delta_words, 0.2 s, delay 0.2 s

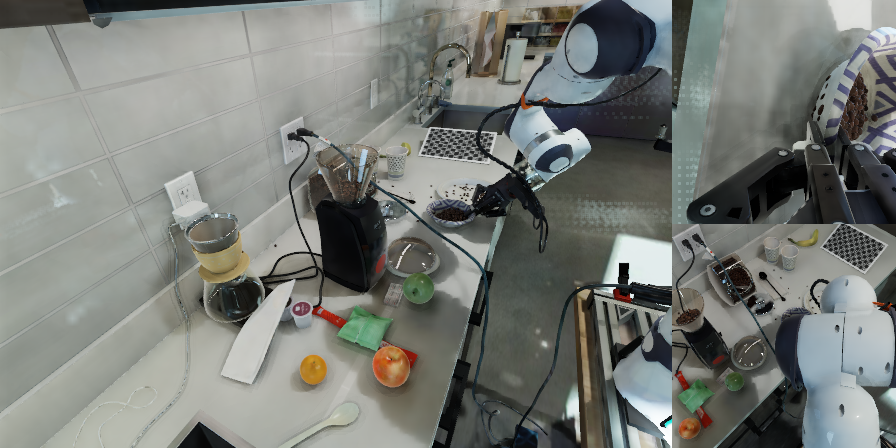R 385 583 900, -68 72 15, -70 -70 16, 12. Camera 609, -4 55 83, 100 6 0

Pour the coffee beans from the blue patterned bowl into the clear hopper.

R left 2 down 1 away 4 tipaway 1 tipleft 2
